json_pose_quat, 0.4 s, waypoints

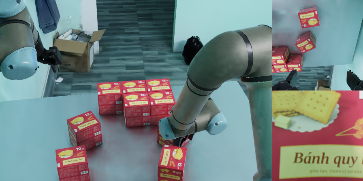R 503 -271 33, 10 9 -99, 68 -73 0, 74. L 367 220 522, 45 0 -89, 1 100 0, 87. Camera -516 -15 1137, 78 -4 -62, -6 -100 0
{"right": {"position": [0.503, -0.271, 0.033], "rotation": [0.025, -0.929, -0.364, -0.062], "gripper": 0.074}, "left": {"position": [0.367, 0.220, 0.522], "rotation": [0.233, 0.004, 0.972, 0.001], "gripper": 0.087}}

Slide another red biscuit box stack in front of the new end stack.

{"right": {"position": [0.526, -0.225, 0.032], "rotation": [0.012, -0.986, -0.154, -0.065], "gripper": 0.075}, "left": {"gripper": 0.088}}
